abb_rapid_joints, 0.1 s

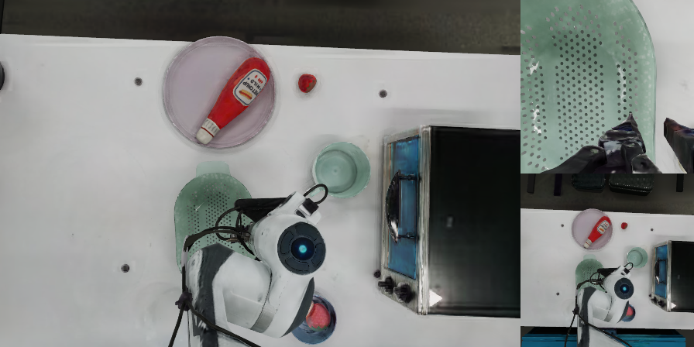R joints -7 11 6 -149 20 156 -23, 423 10 86, -1 14 -99, 7 -99 -14, 24. Camera 509 24 1058, 4 -3 -100, 2 -100 3
MoveAbsJ [-7.3,10.7,5.9,-149.1,20.0,156.4,-22.6], vmax, fine, tool0;
g_MoveTo 24.3;

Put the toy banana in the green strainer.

MoveAbsJ [-8.2,6.7,5.3,-149.5,17.8,152.4,-23.7], vmax, fine, tool0;
g_MoveTo 28.1;
